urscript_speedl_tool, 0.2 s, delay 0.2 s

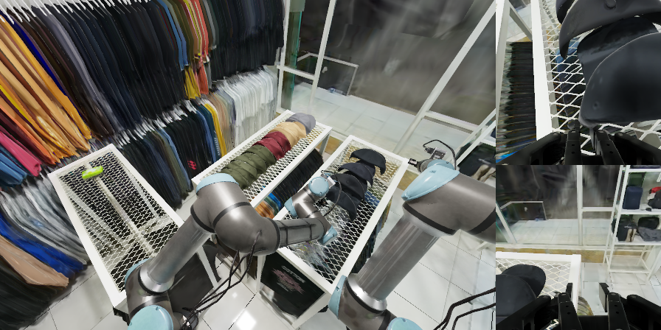R 845 781 724, 47 62 63, 79 2 -61, 41. L 339 926 650, 24 87 44, 54 26 -80, 17. Camera 955, -1 72 69, 100 2 0

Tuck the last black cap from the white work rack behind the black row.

speedl(in_tool([0.000, 0.000, 0.000, 0.00, 0.00, 0.00]), a=5) # right
rq_move(138) # right
speedl(in_tool([-0.002, 0.002, 0.001, 0.03, 0.01, 0.01]), a=5) # left
rq_move(174) # left
